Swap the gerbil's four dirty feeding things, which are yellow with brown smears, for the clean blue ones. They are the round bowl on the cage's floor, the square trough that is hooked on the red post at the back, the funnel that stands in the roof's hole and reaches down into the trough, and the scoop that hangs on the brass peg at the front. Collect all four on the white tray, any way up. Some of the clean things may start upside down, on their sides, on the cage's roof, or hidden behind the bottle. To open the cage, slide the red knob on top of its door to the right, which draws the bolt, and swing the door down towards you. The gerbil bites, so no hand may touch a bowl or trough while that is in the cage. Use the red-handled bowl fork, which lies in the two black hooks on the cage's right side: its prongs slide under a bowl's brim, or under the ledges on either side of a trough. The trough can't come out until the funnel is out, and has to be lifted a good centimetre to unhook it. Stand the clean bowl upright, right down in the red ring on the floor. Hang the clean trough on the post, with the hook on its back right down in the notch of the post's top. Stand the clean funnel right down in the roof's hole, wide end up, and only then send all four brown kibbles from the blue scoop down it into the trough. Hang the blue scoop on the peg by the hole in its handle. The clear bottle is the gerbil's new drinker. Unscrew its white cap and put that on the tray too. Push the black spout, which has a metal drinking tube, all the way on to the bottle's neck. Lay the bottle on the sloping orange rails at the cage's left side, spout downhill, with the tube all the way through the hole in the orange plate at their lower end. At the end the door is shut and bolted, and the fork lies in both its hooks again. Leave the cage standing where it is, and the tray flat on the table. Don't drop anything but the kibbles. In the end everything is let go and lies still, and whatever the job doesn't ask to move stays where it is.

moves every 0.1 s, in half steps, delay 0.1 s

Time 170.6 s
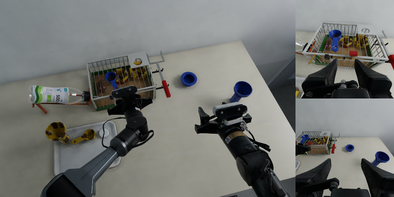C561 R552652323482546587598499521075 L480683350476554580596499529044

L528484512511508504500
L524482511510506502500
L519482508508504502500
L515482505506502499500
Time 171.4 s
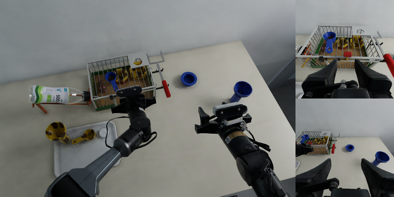C561 R552652323482546587598499521075 L484682352479551583597500525044

L506490501
L502494500
hold
hold
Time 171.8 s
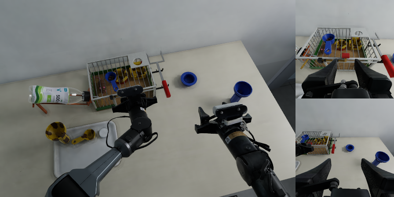C561 R552652323482546587598499521075 L485681352479550584597500524044

hold
L499502504
L498504510
L496510520
L495516526
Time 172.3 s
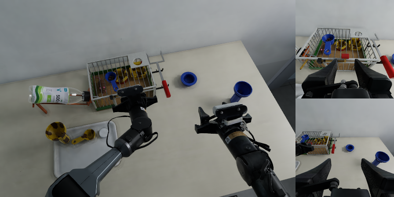C561 R552652323482546587598499521075 L485681353480549585597499524044

L491518525
L489518524
L490514520
L492514519
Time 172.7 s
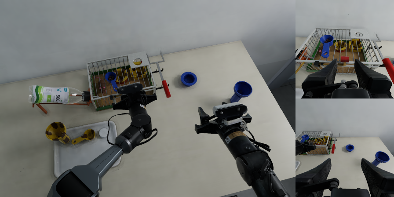C561 R552652323482546587598499521075 L484682356479549585597499525044

L492516519
L493516515
L493514513
L493514513
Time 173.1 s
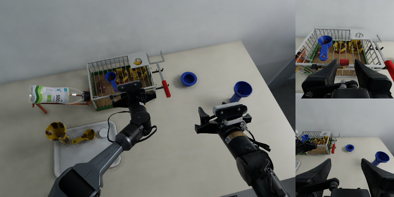C561 R552652323482546587598499521075 L484684359479548585597499525044

L494512511
L493510507
L493508503
L495508503
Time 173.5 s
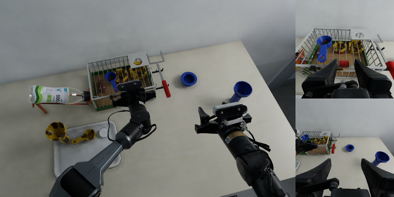C561 R552652323482546587598499521075 L484685360479549585597499525044

L495508503498502502466
L495508503498502502466
L494506501498500502480
L496506501498500500488
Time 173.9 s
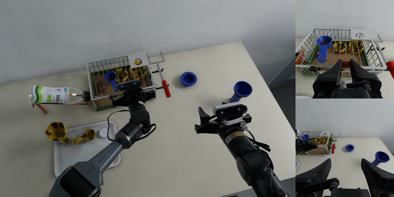C561 R552652323482546587598499521075 L483685360479549585597499524022

L496506501498500500488
L496506499498500500488
L496506499
L498506500
L498506500
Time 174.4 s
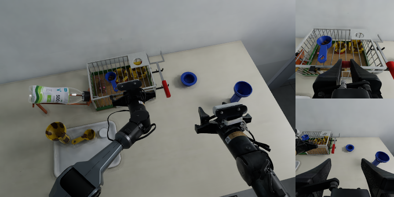C561 R552652323482546587598499521075 L483685360479549585597499524022

L498504500
L498504502
L498504500
L498504500
L498504500
L498504500
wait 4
L500504500500500502490
L504504501497500504490
L514502503
L526500505
L527500507
L523498506502500502490
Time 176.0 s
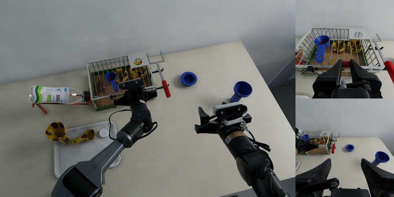C561 R552652323482546587598499521075 L486685361480550584597499524022

L516500503
L508500502
L508504489496500499490
L510510478490500498490
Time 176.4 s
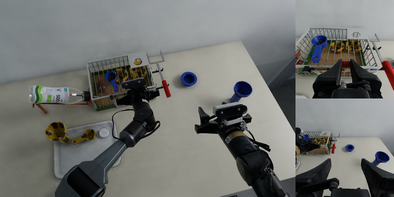C561 R552652323482546587598499521075 L487685361480550584597499524022

L518516450480500496490
L523522423471500492490
L523522431474500495490
L533532425473500493490
